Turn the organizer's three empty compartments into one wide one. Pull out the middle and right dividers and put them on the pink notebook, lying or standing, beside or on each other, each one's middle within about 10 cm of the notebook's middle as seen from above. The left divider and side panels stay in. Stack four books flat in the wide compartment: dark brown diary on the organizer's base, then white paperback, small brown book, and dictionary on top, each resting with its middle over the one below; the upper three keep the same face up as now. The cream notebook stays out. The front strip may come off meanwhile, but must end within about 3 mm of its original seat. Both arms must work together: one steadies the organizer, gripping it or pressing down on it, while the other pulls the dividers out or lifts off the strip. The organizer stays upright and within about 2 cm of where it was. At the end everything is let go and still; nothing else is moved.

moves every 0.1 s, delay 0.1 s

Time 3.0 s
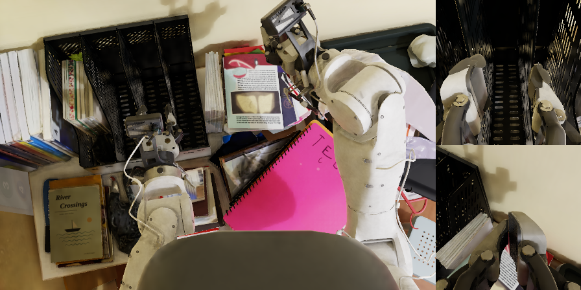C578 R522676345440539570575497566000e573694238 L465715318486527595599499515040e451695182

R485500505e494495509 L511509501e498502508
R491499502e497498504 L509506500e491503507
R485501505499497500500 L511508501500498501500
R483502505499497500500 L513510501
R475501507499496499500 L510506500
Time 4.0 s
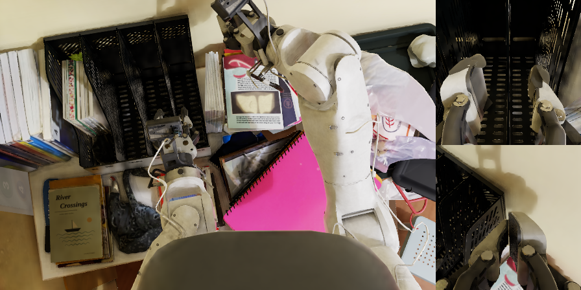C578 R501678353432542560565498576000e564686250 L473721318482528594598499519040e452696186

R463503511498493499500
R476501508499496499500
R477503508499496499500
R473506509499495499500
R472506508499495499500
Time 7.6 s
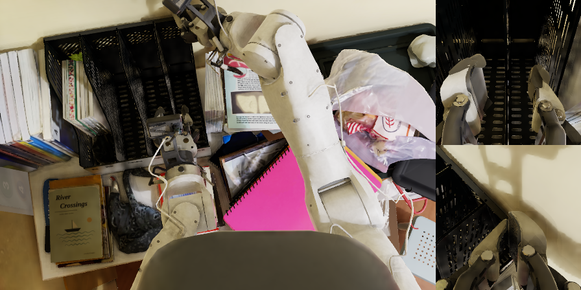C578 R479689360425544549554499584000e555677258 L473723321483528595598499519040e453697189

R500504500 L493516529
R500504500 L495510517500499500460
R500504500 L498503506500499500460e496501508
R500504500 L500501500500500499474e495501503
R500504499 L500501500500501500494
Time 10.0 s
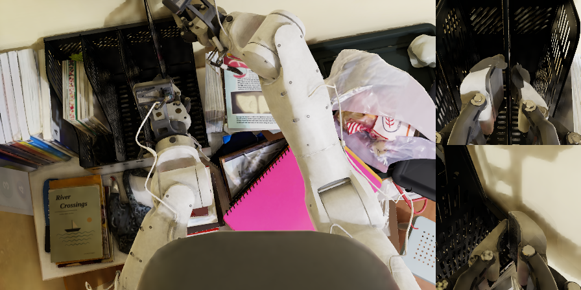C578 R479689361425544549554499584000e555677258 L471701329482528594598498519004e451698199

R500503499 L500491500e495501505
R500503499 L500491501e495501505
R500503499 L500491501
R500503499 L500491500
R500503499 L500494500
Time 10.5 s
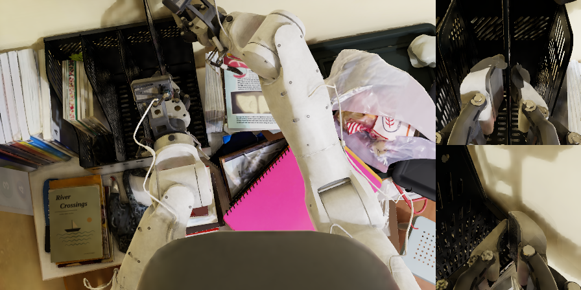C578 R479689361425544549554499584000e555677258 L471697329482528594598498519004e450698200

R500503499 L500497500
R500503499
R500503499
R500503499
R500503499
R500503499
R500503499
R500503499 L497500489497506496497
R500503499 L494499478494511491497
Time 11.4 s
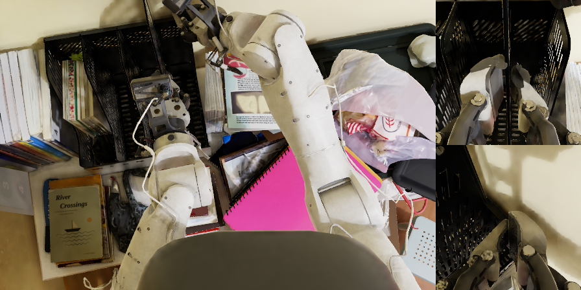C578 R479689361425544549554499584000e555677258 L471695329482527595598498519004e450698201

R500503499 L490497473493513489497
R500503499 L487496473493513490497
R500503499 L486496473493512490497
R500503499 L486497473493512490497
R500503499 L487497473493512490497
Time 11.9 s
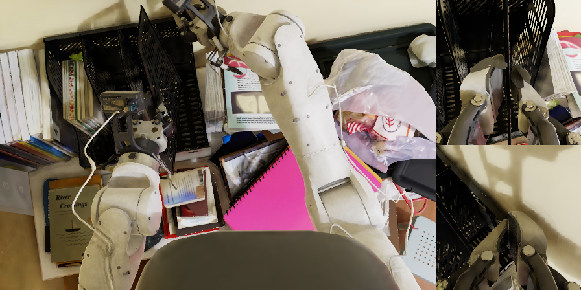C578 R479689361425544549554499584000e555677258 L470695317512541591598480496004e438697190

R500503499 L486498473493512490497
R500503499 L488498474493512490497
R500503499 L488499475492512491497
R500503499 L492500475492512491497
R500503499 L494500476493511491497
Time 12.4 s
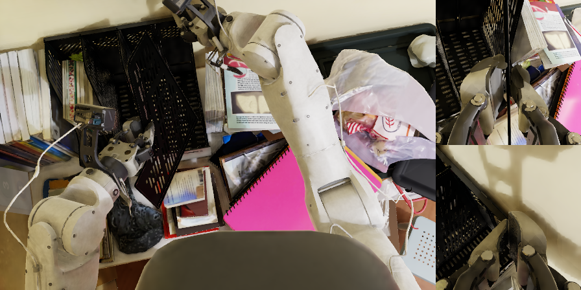C578 R479689361425544549554499584000e555677258 L467694301545548575587457474004e428694181

R500503499 L500502475492511491497
R500503499 L503504476492511491497
R500503499 L514508479492510492497
R500503499 L522512481491508492497
R500503499 L521509486493506494497
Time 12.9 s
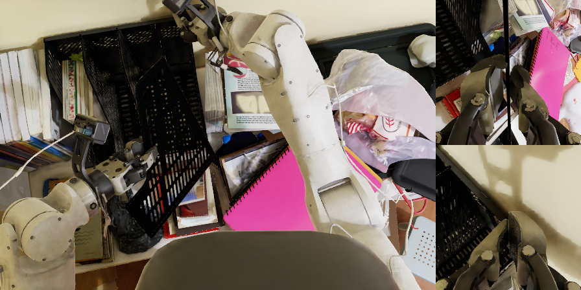C578 R479689361425544549554499584000e555677258 L471695289567548557572440465004e424692179

R500503499 L522509489494505496497
R500503499 L529510489493506496497e493500505
R500503499 L534510488492507496497e492500508
R500503499 L522507493495504498497
R500503499 L523507493495504498497
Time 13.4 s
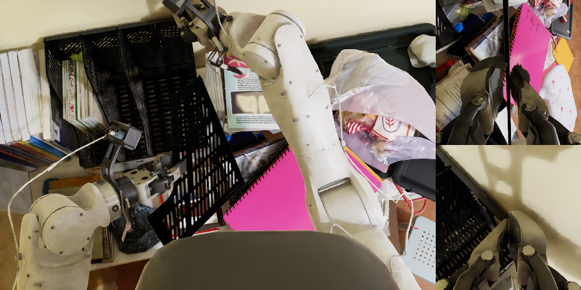C578 R479689361425544549554499584000e555677258 L483700283575549545565432466004e423692180

R500503499 L529510491493506497497
R500503499 L535510489492507496497e496503515
R500503499 L522506494495504498497e491500512
R500503499 L522507493495505499497
R500503499 L529509492493506498497
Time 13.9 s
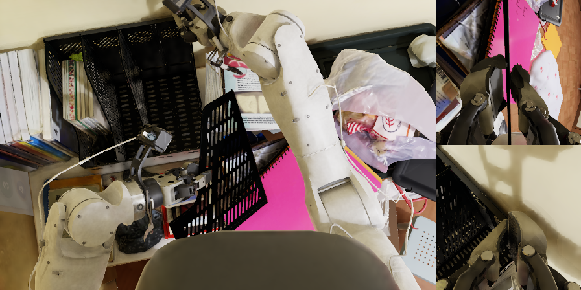C578 R479689361425544549554499584000e555677258 L497704278580550532559426468004e423694186

R500503499 L535511489492508498497
R500503499 L523507494495505499497e497502516
R500503499 L523506494494505499497e496501517
R500503499 L528510492492506499497
R500503499 L535511490491507498497
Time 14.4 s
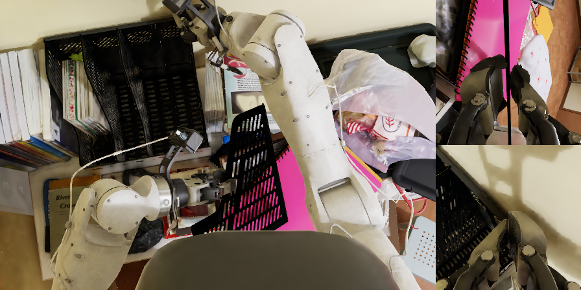C578 R479689361425544549554499584000e555677258 L510709273584552517554421471004e424695194

R500503499 L523506494495505498497
R500503499 L522507494495505499497e501501517
R500503499 L529510493492505499497e504501521
R500503499 L534513491491506499497
R500503499 L522507495495504498497
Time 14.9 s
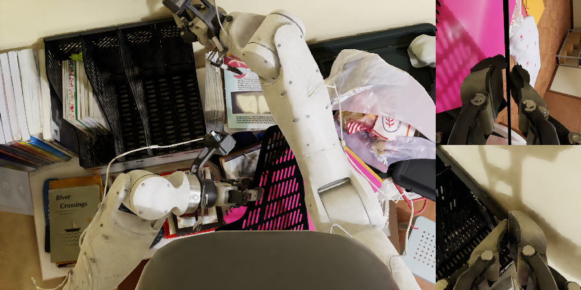C578 R479689361425544549554499584000e555677258 L524713269586551502550417477004e429697202

R500503499 L522508496494504498497
R500503499 L528512496492504498497e512501518
R500503499 L535514494491504498497e516500520
R500503499 L520510497495502500497
R500503499 L517513500495500499497
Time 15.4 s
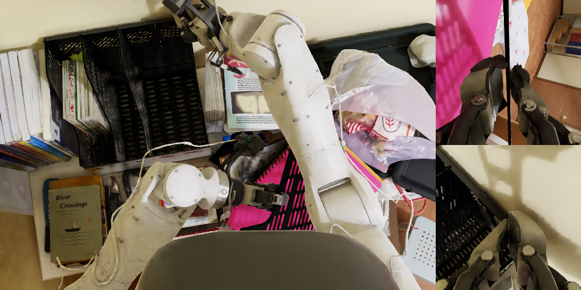C578 R479689361425544549554499584000e555677258 L537718266587548491546413483004e435697209

R500503499 L519517504494498499497
R500503499 L520519502494498499497
R500503499 L516514502495499498497
R500503499 L509513502497499499497
R500503499 L504512503
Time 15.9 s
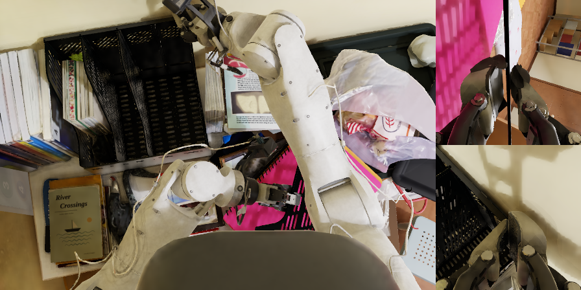C578 R479689361425544549554499584000e555677258 L545726266588546488545411491004e442698211

R500503499 L502511502
R500503499 L502509502
R500503499 L502507502
R500503499 L501507502499500500497
R500503499 L501507502
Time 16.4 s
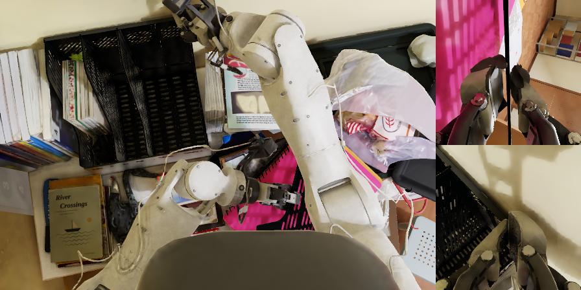C578 R479689361425544549554499584000e555677258 L546731267588546488545411492004e443698212

R500503499 L501507502
R500503499 L501503502
R500503499
R500503499 L501499501
R500503499
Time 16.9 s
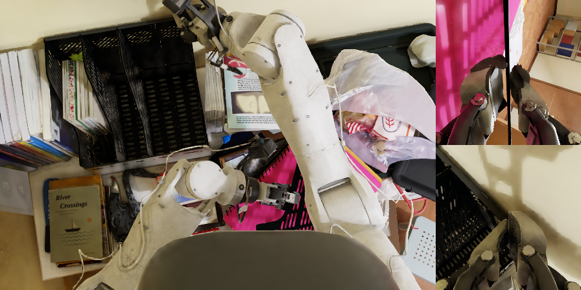C578 R479689361425544549554499584000e555677258 L546734267588546488546411492004e443697212

R500503499
R500503499
R500503499
R500503499
R500503499
R500503499 L500500500500500499517
R500503499 L500500500500500499517
R500503499 L500501500499499500513
R500503499
R500503499
R500503499
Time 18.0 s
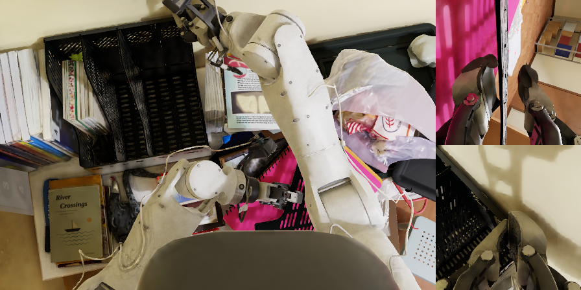C578 R479689361425544549554499584000e555677258 L546734268588545488545411493019e444697213

R500503499
R500503499 L503501502499499507522
R500503499 L506502504498498514522
R500503499 L508497502499499516536
R500503499 L507496500499499516525
R500503499 L495497498499499515514
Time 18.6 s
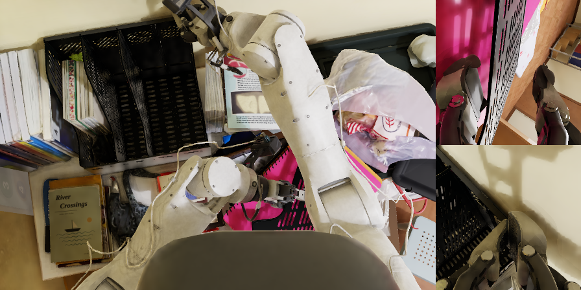C578 R479689361425544549554499584000e555677258 L547735269580559489559420498049e446697215

R500503499 L483497497499499515500
R500503499 L473495497500499510500
R500503499 L470490496501500504500
R500503499 L466492502506497505476
R500503499 L465494509512493508476
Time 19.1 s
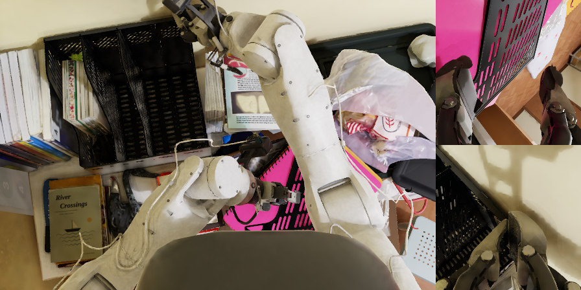C578 R479689361425544549554499584000e555677258 L537732268566575492575434500059e440696219

R500503499 L467493511514493508485
R500503499 L469493509514493508500
R500503499 L468494511514493508500
R500503499 L468494509514493508500
R500503499 L467494512514493508500
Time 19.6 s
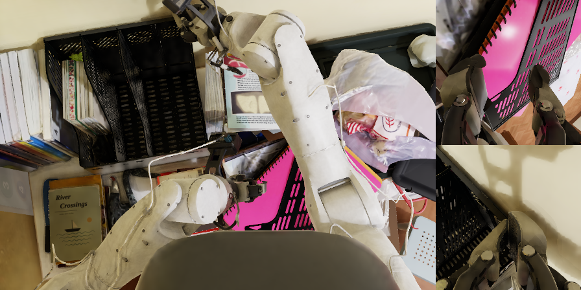C578 R479689361425544549554499584000e555677258 L520729275554582521584446495040e428695213

R500503499 L468494511513493508500e492501477
R500503499 L467495514514493509500e498502473
R500503499 L469496512513493507500
R500503499 L481498507507496504500
R500503499 L480499509507496505500e504501481
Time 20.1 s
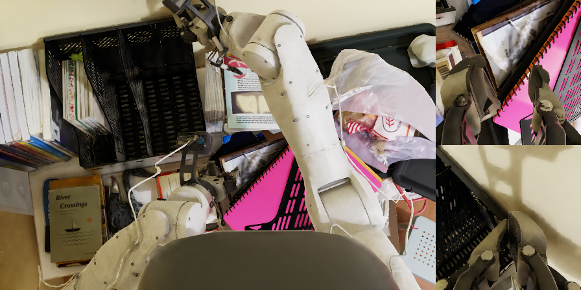C578 R479689361425544549554499584000e555677258 L504726283538580547591459495040e423695204

R500503499 L473496515511494507500e507502475
R500503499 L481499508507495504500
R500503499 L480499509507495505500
R500503499 L472498515511494507500e504499479
R500503499 L480499510508496505500e510500477
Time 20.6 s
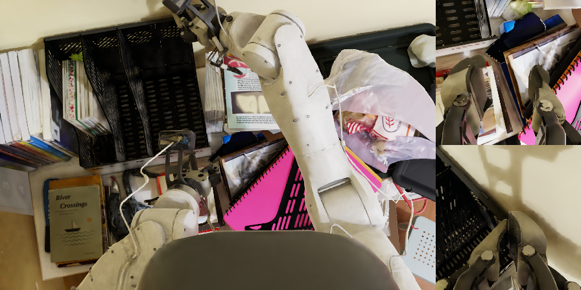C578 R479689361425544549554499584000e555677258 L494724289527575561595468497040e423695197

R500503499 L480501508507495504500
R500503499 L473498516511493506500
R500503499 L479501511508495506500
R500503499 L479502510507496506500e508499485
R500503499 L473500515511494507500e510499482
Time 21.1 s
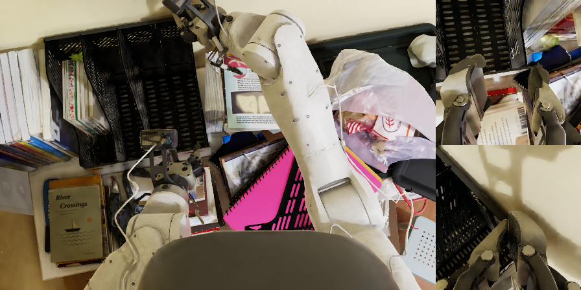C578 R479689361425544549554499584000e555677258 L481722298513563577598479501040e424695189

R500503499 L479503510507495504500
R500503499 L479504510507496505500
R500503499 L472500516511494507500
R500503499 L478503511507495506500e508500492
R500503499 L481504510507495505500e511501493
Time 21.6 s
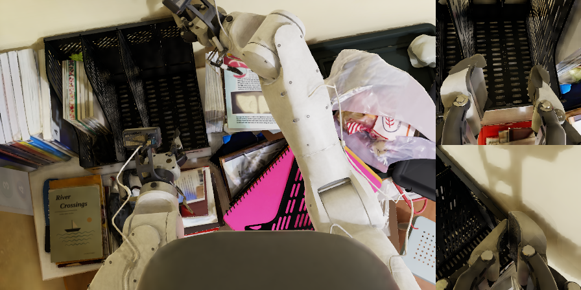C578 R479689361425544549554499584000e555677258 L469721305500549587599488507040e426694184

R500503499 L480502512509495505500
R500503499 L479504511507495506500
R500503499 L487503506503497503500
R500503499 L490501506503498502500
R500503499 L489499507505498503500e508501498
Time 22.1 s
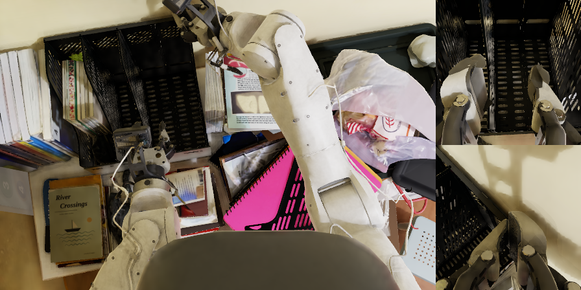C578 R479689361425544549554499584000e555677258 L462722310491539592599494513040e429694183

R500503499 L490500507504498503500e509501498
R500503499 L491502504503498502500
R500503499 L492502504503498502500
R500503499 L493502504502498502500
R500503499 L494501504502498502500
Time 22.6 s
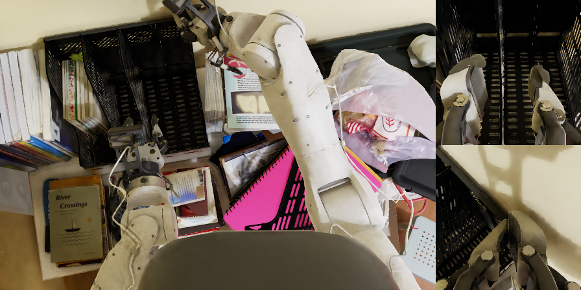C578 R479689361425544549554499584000e555677258 L457721313486531594599497516040e431695183

R500503499 L493499505503498502500
R500503499 L495500504
R500503499 L497501502
R500503499
R500503499
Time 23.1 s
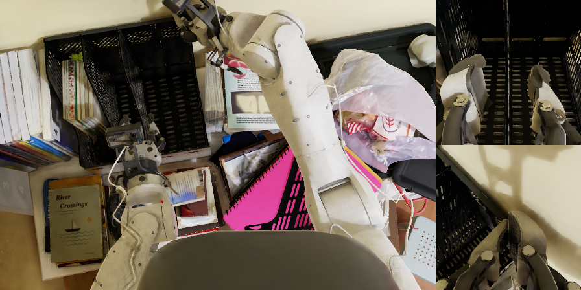C578 R479689361425544549554499584000e555677258 L455721315483528595598498518040e432695184

R500503499
R500503499
R500503499
R500503499
R500503499
R500503499 L498506511
R500503499 L495512522
R500503499 L494514528
R500503499 L494514528
R500503499 L497509517500501500460
R500503499 L499503506500500500460
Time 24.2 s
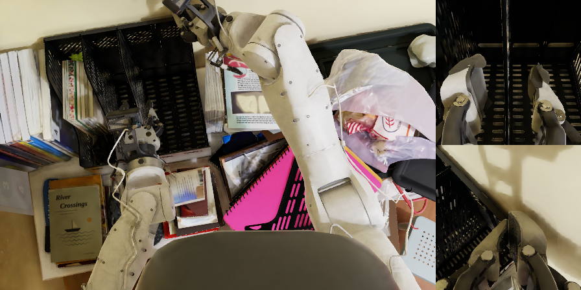C578 R479689361425544549554499584000e555677258 L453727325483528595598498518033e434697192

R500503499 L500500500500500500474
R500503499 L501500500500500500494
R500503499 L502500500
R500503499 L502500500
R500503499
R500503499
R500503499
R500503499 L501490500
R500503499 L501480501
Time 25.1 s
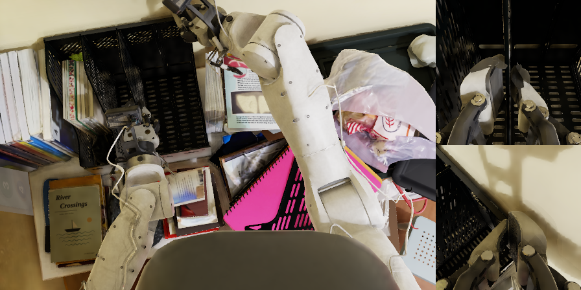C578 R479689361425544549554499584000e555677258 L452728326483528594598498518004e434697193

R501503499 L501463502
R501503499 L501450502503500501497
R500503499 L498450501
R500503500 L498451501
R501503500 L498451501
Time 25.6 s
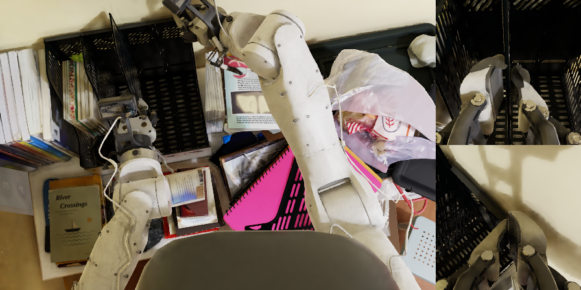C578 R479689360425544549554499584000e555677258 L453710326484529594598499517004e431697194

R501503499 L498451501e500501509
R500503499 L498469501e503501505
R501503499 L498487501
R501503500 L498497501
R501503500 L498497501
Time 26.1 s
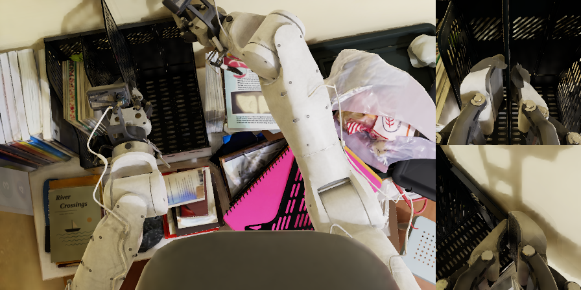C578 R479689360425544549554499584000e555677258 L453696326484528595598498517004e430697197

R501503500 L498497501
R501503500 L498497500
R501503500 L498498500
R501503500 L498498500
R501503500 L498499500
R501503500
R501503500
R501503500
R501503500 L503499492496505494497
R501503500 L507499483493509488497
R501503500 L510499477491511486496
R501503500 L508501476490510487497
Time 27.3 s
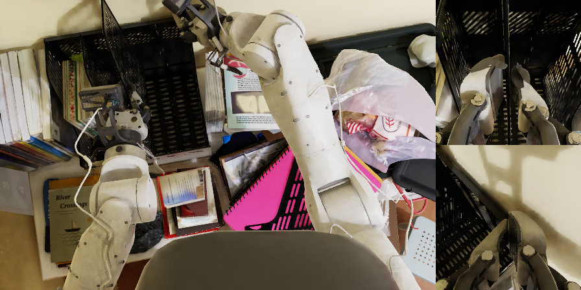C578 R479689360425544549554499584000e555677258 L455695322495535594599488509004e428696194

R501503500 L507499477491510487497
R501503500 L508499477491510487497
R501503500 L507500478491510487497
R501503500 L507500478491511487497
R501503500 L507500477491510488497
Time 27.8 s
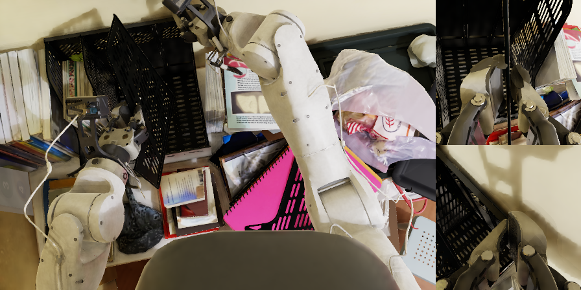C578 R479689360425544549554499584000e555677258 L460694311523547585593465494004e424694187

R501503500 L508500477490510488497
R501503500 L510501477490511487497
R501503500 L510501478491510488497
R501503500 L512502478491510488497
R501503500 L516503477491511487497
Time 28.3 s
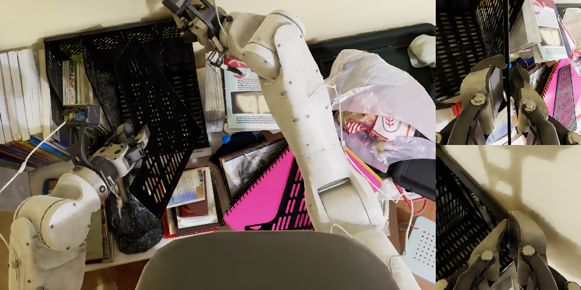C578 R479689360425544549554499584000e555677258 L466694299550552569581443485004e423693184

R501503500 L520506478491511488497
R501503500 L525508477491511489497
R501503500 L531510480492510492497
R501503500 L534512483494509494497
R501503500 L536512483494509494497e496499502
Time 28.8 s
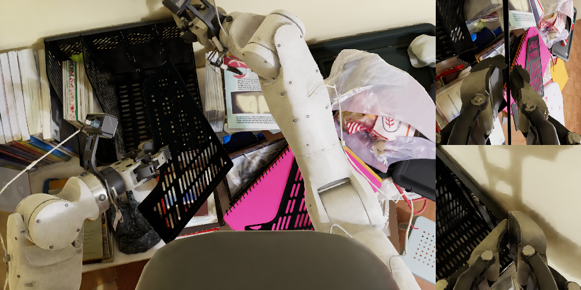C578 R479689360425544549554499584000e555677258 L477696289569550552566428481004e424693183

R501503500 L524508488496506496497e491498502
R501503500 L523509489495507498497
R501503500 L530510487494509498497
R501503500 L537511485493510497497
R501503500 L525508489495506498497
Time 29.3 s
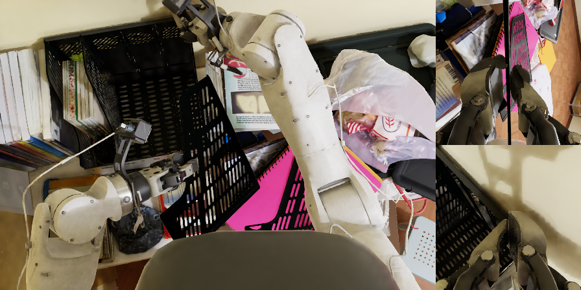C578 R479689360425544549554499584000e555677258 L490700283577549540560423479004e423693185

R501503500 L525508489495507498497e495500510
R501503500 L531510487494509498497e494501515
R501503500 L535512485493510498497
R501503500 L524508489495507498497
R501503500 L525508489495507498497
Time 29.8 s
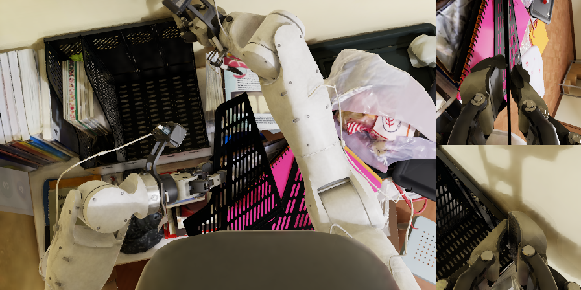C578 R479689360425544549554499584000e555677258 L505705277583550524555419479004e423695192

R501503500 L531510487494509498497e502502518
R501503500 L536511485493510498497e503502522
R501503500 L523508490495507499497
R501503500 L524508490495507499497
R501503500 L530511488493508499497
